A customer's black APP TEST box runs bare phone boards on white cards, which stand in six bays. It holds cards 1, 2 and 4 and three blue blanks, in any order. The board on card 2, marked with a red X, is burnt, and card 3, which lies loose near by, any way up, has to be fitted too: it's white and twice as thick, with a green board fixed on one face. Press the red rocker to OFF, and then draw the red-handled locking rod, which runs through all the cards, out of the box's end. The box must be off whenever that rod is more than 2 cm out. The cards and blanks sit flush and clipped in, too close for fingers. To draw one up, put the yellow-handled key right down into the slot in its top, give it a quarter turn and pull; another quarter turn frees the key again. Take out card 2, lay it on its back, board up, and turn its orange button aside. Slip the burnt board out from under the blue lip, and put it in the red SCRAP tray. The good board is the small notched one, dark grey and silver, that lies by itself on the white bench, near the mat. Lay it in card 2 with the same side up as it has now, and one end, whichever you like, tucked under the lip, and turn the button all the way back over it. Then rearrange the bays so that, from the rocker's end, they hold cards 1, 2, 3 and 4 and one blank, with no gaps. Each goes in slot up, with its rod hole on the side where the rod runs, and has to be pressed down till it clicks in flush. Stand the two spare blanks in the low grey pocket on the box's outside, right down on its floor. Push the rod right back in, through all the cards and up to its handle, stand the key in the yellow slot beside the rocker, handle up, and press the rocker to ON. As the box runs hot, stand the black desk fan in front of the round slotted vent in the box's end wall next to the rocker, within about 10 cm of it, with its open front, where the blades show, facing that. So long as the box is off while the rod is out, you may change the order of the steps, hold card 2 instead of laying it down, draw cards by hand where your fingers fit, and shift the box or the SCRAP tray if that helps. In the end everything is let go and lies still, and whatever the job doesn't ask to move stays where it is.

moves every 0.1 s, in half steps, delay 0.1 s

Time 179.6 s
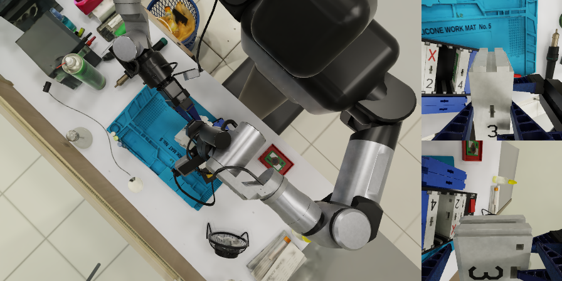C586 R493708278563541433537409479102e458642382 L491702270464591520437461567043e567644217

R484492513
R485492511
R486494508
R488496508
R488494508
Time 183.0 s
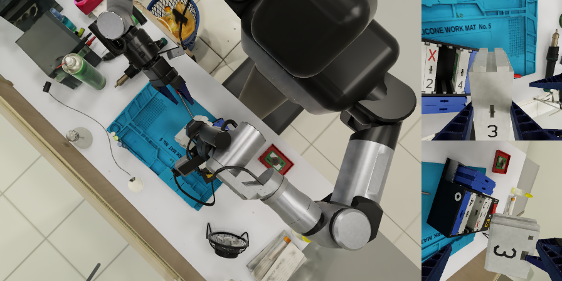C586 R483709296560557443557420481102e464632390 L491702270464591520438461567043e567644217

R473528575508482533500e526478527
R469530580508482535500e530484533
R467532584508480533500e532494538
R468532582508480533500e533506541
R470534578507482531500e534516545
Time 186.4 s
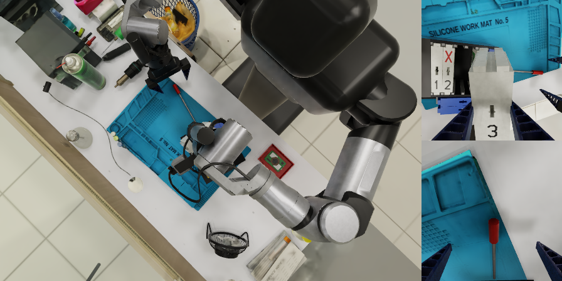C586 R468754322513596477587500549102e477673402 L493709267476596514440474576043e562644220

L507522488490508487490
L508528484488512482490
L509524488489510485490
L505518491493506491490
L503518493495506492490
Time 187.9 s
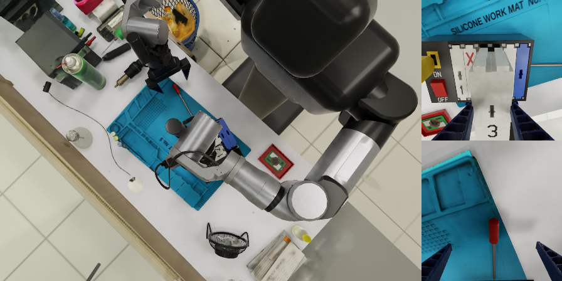C586 R468754322513596477587500549102e477673402 L497722263501600500451500587043e550647229

hold
L500506496
L499510497499500504490
L498512499
L502512501
L500514500
L501514503
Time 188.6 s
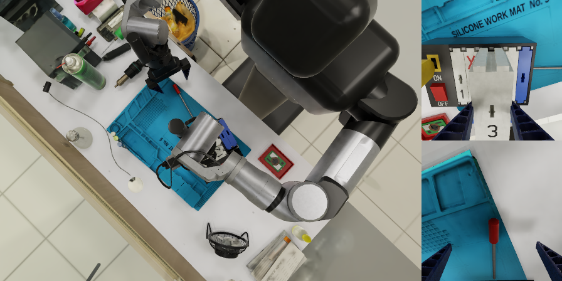C586 R468754322513596477587500549102e477673402 L497724262499600499451500587043e551648229

L501508503
L499504502
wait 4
L500530500
L502558501501500498490
L502564501
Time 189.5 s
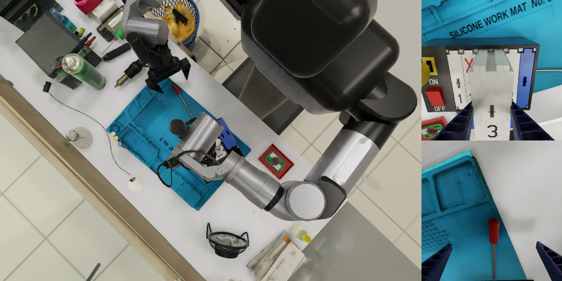C586 R468754322513596477587500549102e477673402 L497727262499600499452500587043e550650229

L502554501
L502540501
L502528501
L502514501501502498514
L502504501501502498514
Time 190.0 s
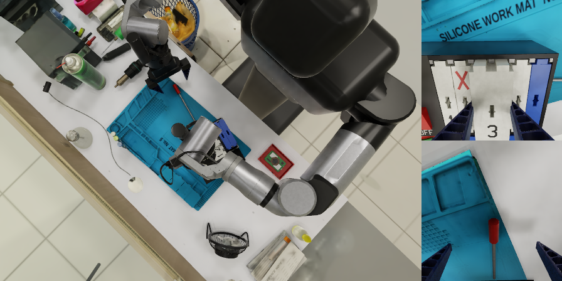C586 R468754322513596477587500549102e477673402 L497740262500600500452500588044e550656230

L502500501500500500510
hold
hold
hold
hold
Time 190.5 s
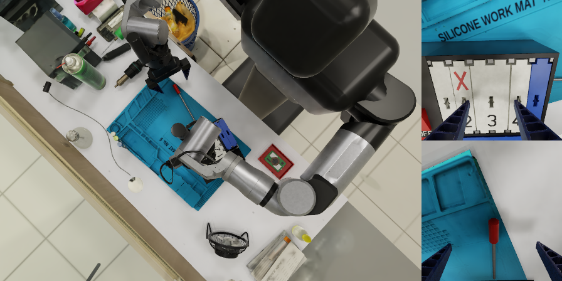C586 R468754322513596477587500549102e477673402 L497740262500600500452500588055e550656230

hold
L500492500
L500482500
L499474502
L499474502e501498498
L500484500500500500470e503502499
L500496500503500499470
L500500500501500498482
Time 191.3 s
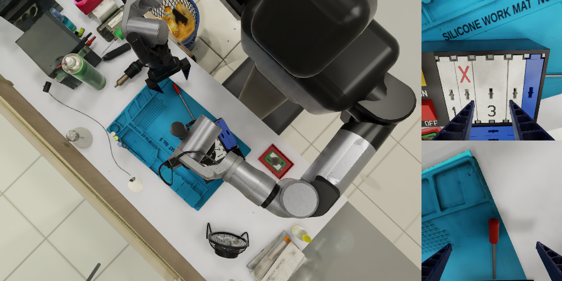C586 R468754322513596477587500549102e477673402 L497736262500600500452500588036e550655230

hold
hold
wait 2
L500510500
L502522501
L502526501
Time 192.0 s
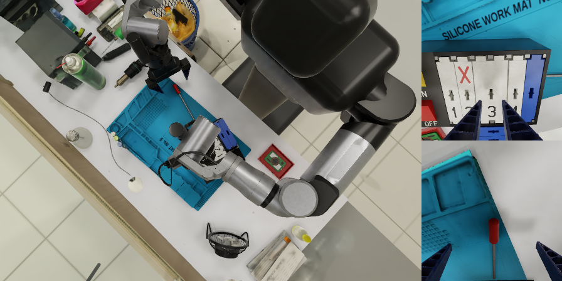C586 R468754322513596477587500549102e477673402 L497737262500600500452500588026e550656230

L502522501
L500518500
L500518500
L500512500
L500510500
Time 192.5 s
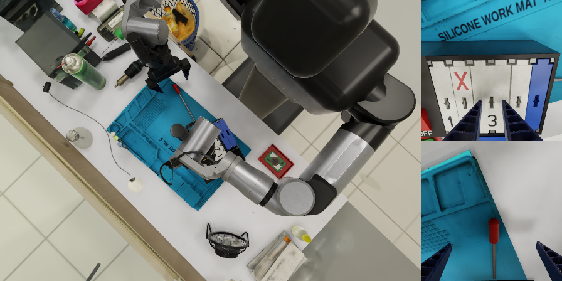C586 R468754322513596477587500549102e477673402 L497740262500600500452500588026e550658230

L500490500
L500468500
L500452500
L497448501
L498470499
L498490499
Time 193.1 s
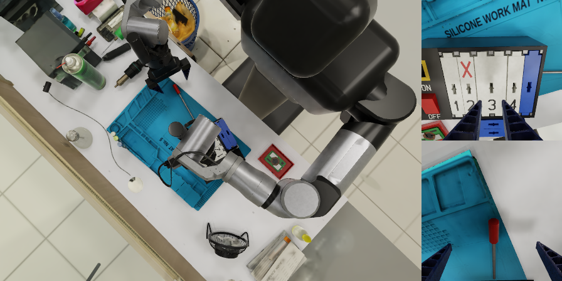C586 R468754322513596477587500549102e477673402 L497732263501600500452500588026e550654229

hold
hold
L507464477499510502509
L512428453497520501509
L509432439495520502515
L511456440496518500511
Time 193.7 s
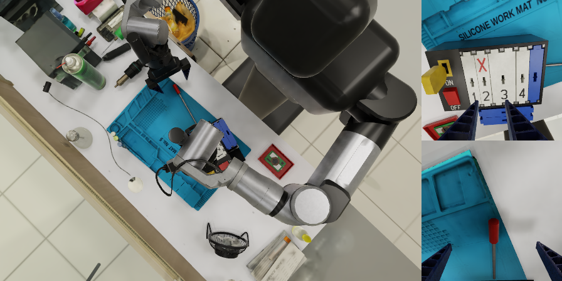C586 R468754322513596477587500549102e477673402 L499723256500600499460501592036e553649226

L511472449497512501506
L510484446497512501510
L516494437498514499510
L515500433498512499506
L515502429496512500511
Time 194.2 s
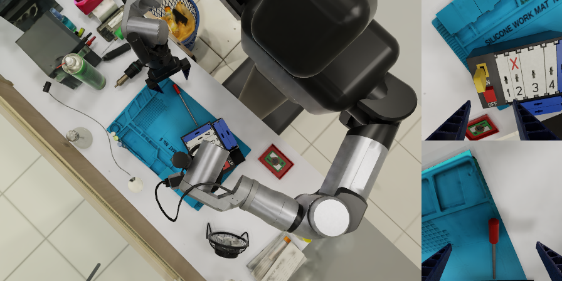C586 R468754322513596477587500549102e477673402 L502718241499600496473503596053e560645221

L517502429496514500510
L516502431498512499506
L516502431498512499510e527488487
L517502429496514500510e527488487
L515500429496512500505
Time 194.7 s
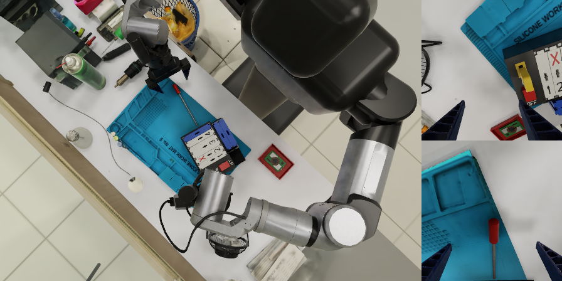C586 R468754322513596477587500549102e477673402 L506718224499600494486506599069e567644217

L514500430498512499510
L518502427498512499510
L517502429496512499506
L517502429496512499510
L515502429496514500510
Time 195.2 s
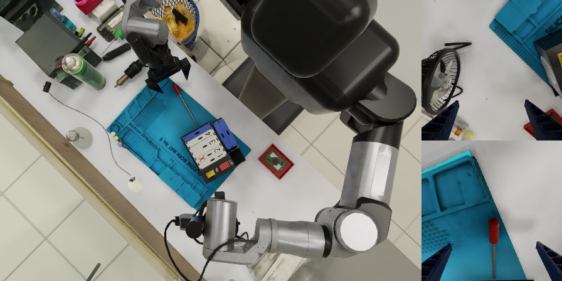C586 R468754322513596477587500549102e477673402 L510718206499600491500509600083e572644215

L518502427496512500506
L517504429498512499510
L516504431498512499510
L516504437496510499506
L511502461498506499500
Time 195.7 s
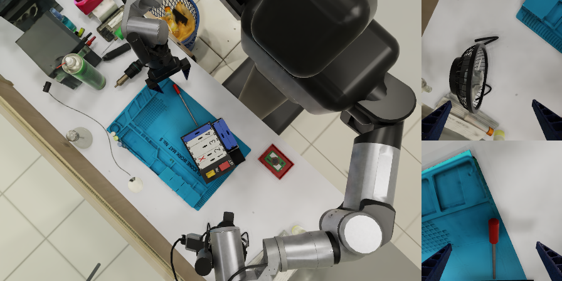C586 R468754322513596477587500549102e477673402 L514718189498599489513511599099e574644214

L507510471
L506518472500502500500
L506520474
L504516478
L505512482498502499500
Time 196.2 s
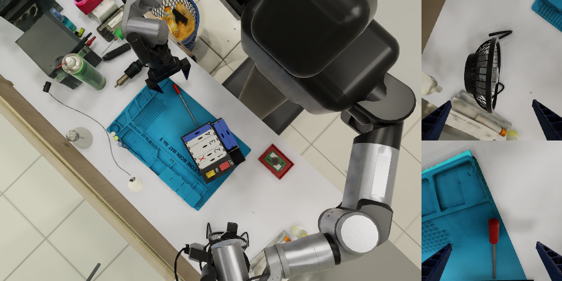C586 R468754322513596477587500549102e477673402 L515721181498599488515512598099e574646214

L505512487
L502510488
L502510488
L502510488
L504510489
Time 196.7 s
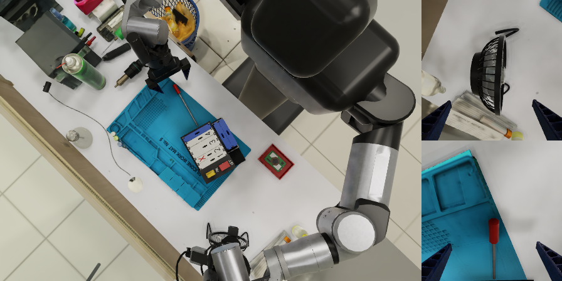C586 R468754322513596477587500549102e477673402 L516723178498599488516512598099e573647214

L503506493
L501504496
hold
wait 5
L501530492500504500500
L504556484500508500500
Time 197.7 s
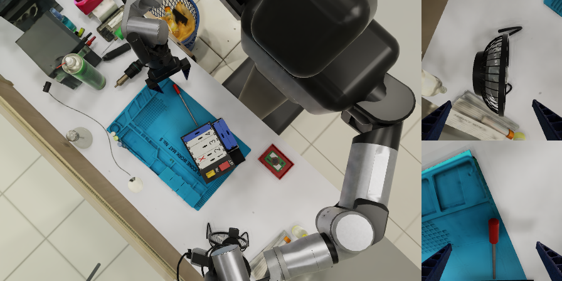C586 R468754322513596477587500549102e477673402 L516724177497599487517513598099e573648214

L509544488
L503536493500500500491
L496538494500500500491
L501534498501500498494
L501522496500498500492
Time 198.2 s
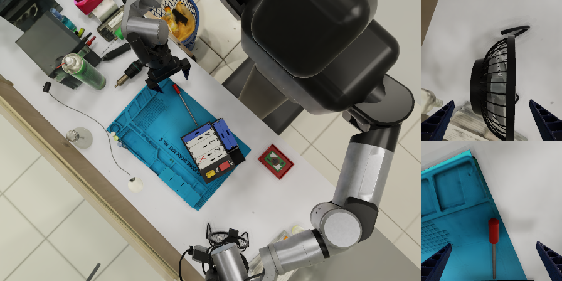C586 R468754322513596477587500549102e477673402 L517736174498599488520512597091e571654215

L501522496499498502493
L501516498500500500460
L500506500500500500460
L499498502500500500472
L500498500500500500487
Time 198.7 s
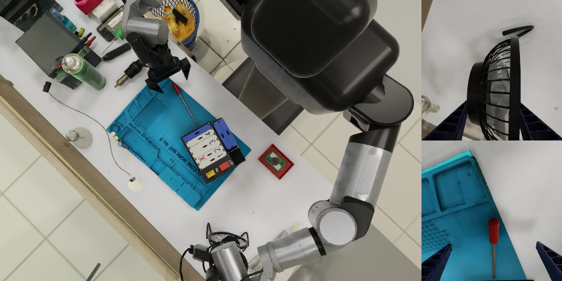C586 R468754322513596477587500549102e477673402 L517739174497599488520513597057e570656215

L500498500500500500486
L500498500500500500486
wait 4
L501474498
L501450498
L494460498
L493486502
